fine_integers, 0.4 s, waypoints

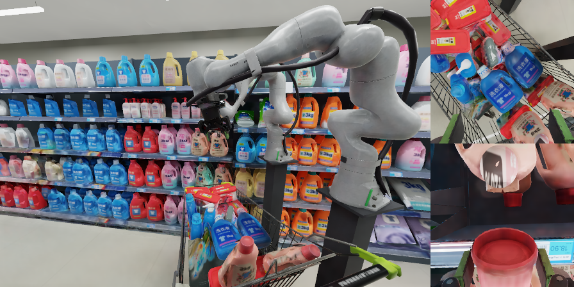R 390 -597 1267, -35 -87 -34, 93 -37 -1, 68. L 543 35 1253, -34 -17 -93, -79 59 18, 88. Camera 734 706 1394, -24 -94 -23, -97 25 0
38976,-59693,126689,17811,12114,-12540,6794,54296,3458,125271,12703,-24461,-61,8760

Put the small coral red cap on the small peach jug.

38984,-59769,126650,17740,12156,-12508,2865,54370,3378,125148,12641,-24437,-12,8727
